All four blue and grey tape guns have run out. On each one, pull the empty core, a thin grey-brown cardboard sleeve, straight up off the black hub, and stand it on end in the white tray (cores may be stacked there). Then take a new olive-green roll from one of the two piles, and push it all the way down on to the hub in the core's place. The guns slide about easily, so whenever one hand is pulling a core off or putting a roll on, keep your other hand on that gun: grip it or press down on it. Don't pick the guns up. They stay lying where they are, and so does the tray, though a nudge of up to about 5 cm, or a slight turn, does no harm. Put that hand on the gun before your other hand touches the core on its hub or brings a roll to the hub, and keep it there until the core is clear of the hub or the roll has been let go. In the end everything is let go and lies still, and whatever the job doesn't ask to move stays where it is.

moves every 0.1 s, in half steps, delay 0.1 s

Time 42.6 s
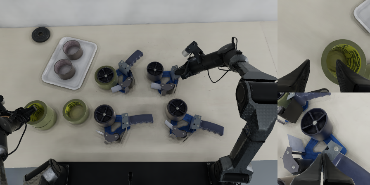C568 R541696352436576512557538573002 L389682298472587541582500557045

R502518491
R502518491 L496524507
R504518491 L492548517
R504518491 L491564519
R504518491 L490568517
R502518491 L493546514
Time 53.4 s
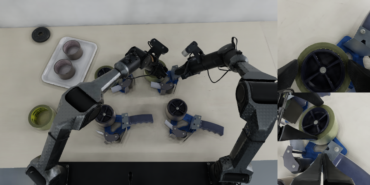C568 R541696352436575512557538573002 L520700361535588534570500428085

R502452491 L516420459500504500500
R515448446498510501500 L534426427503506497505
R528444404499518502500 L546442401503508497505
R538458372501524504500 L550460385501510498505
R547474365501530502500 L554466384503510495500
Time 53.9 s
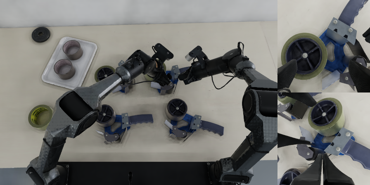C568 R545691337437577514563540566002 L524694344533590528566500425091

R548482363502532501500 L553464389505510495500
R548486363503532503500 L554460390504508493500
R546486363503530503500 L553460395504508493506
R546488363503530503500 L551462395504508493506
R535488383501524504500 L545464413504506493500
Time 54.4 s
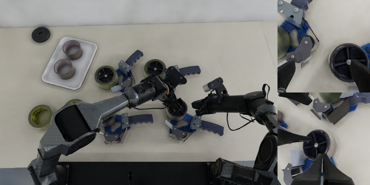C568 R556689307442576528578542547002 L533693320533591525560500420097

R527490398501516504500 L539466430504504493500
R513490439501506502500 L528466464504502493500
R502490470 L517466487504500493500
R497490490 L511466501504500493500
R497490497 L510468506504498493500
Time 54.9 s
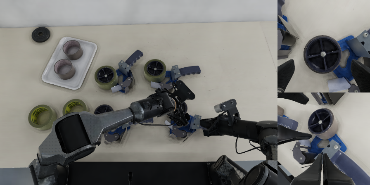C568 R559689294443576532581543540002 L537693311534591524558500419097

R497492497 L509468504504500493500
R498494499 L509468504504500493500
R499496498 L509472504502500493500
L509482502
L507488502
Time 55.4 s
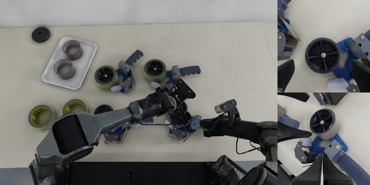C568 R559688293442575532580543542002 L537690311536590526558500419097

L504494501
L502496499
hold
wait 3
R496514516
R491528527
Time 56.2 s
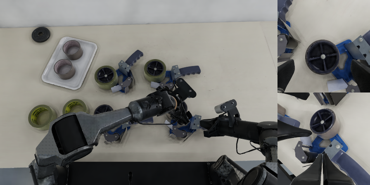C568 R559689294443575532580542543002 L538689311536589526558500419097

R492538531 L510520508
R493542529 L521538515
R495540514 L526562518
R497534505 L519582516
R497530497 L511586511
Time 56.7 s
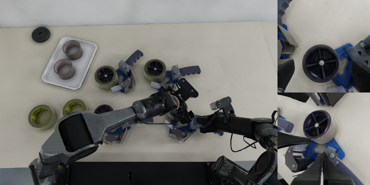C568 R558695298443575532580542543002 L542695313538589526558499418097

R498530494 L505586509
R498522494 L500560506
R500522492 L495540505
R501522489494506500500 L492526502
R501522489493506498500 L490522503
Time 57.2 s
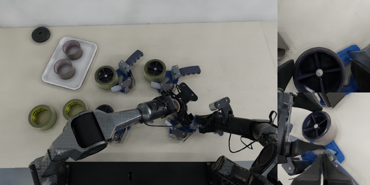C568 R557696299441573534579542545002 L544703314539589526558499418097

R503520489493506498500 L490522503
R503520487493504498500 L490522503
R503522487491504498500 L492518502
R503522487491504498500 L494512502
R503520487491504496500 L496504501
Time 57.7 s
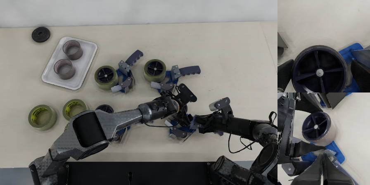C568 R557696299441573535579542545002 L543706313537589525558499418097

R503520487493504496500
R503520487491504498500
R503522487491504498500
R503522487491504496500
R503520487491504496500 L496502501
R503522487491504498500 L492506502
R503522487491504498500 L494504502502500499474
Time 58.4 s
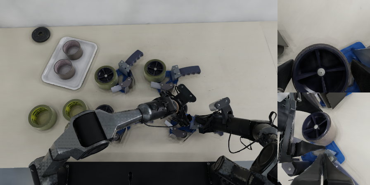C568 R557696299441573535579542545002 L542707314536590525558499419091

R503522487491504496500 L499500502502500499474
R503520487491504496500 L502494501502500499487
R503520487491504496500 L502494499500500500490
R503522487491504498500 L502494499500500500490
R503522487491504498500 L502494499502500499490
R503522487491504496500 L502492501504500501490
R503520487491504496500 L500490506509500504490
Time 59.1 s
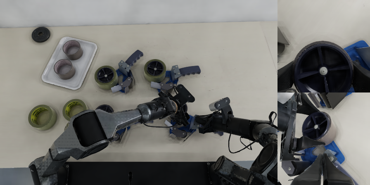C568 R557696299441573535579542545002 L541707314536590526559500419083

R503522487491504496500 L500478506509500504490
R503522487491504498500 L499466504505500503490
R503522487491504498500 L501468502
R503522487491504496500 L502474501
R503520487491504496500 L502482501
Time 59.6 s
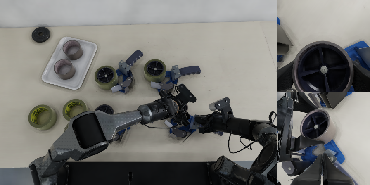C568 R557696299441573535579542545002 L541705314534590529559504419083

R503520487491504496500 L502488501
R503522487491504496500 L502488501
R505522486491504496500 L502488501
R505522486491504496500 L502488501
R503522487491504498500 L502492501
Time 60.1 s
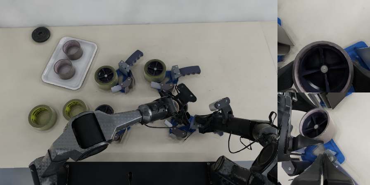C568 R557696299441573535579542545002 L541704314534589529558504419083

R503522487491504496500 L502494501
R503522487491504496500
R503522487491504496500
R503522487491504496500
R503520487491504498500 L500470500
R503520487491504498500 L500440500
R502522485491504496500 L498416501
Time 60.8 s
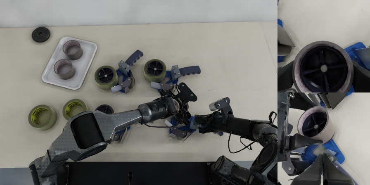C568 R557696299441573535579542545002 L541700314534589529558504419083

R502522485491504496500 L498406501
R503522487491504496500 L464418522502492499490
R502522485491504496500 L428436540500484500490
R502522485491504496500 L386474563499472502490
R503518489491504498500 L361502576495466505490
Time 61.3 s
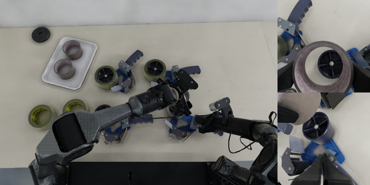C568 R557696300441573535579542545002 L533681321534588534564504423083

R503518489491504498500 L352518583495462503490
R503518489491504498500 L353518587499464502490
R503518489493504498500 L357514586500464500490
R503518489493504498500 L357512586500464500490
R503516489493504496500 L357512586500464500490
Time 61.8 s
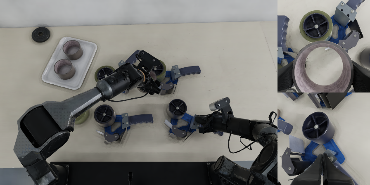C568 R557696300441573535579542545002 L502682340523589540583504444083

R503516489493504496500 L357512586500466500490
R503518489491504498500 L359512583500466500490
R503518489491504498500 L359514583498466501490
R503518489493502496500 L361514583498466501490
R503518489493502496500 L361514585498466501490
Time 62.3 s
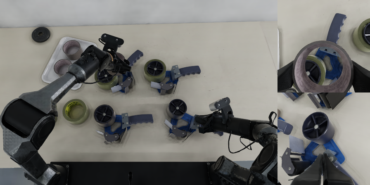C568 R557696300441573535579542545002 L471681359512588546595504468083

R503518489493502498500 L361520583496466501490
R503518489491504498500 L358524581494464502490
R503518487493504496500 L358526579494464502490
R503518487493502496500 L358526579494464500490
R503518489493502498500 L361528578494466500490
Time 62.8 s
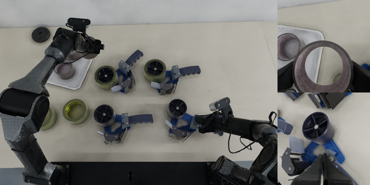C568 R557696300441573535579542545002 L440681379499587549600505494083

R503518489491504498500 L363530578492466500490
R503518489493504496500 L401556555492476500490
R503516489493502496500 L438580531491484498490
R503518489493504496500 L473570509493492498490
R503518489491504498500 L497548503
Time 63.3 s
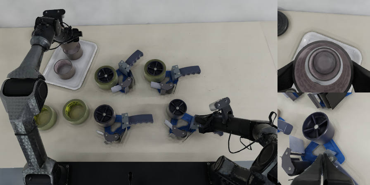C568 R557696300441573535579542545002 L419689390491589545599505511083

R503518489491504498500 L505524503
R503518489493504496500 L508520500
R503518487493502496500 L508522498
R503518489493502498500 L508522498
R503518489491504498500 L506520498
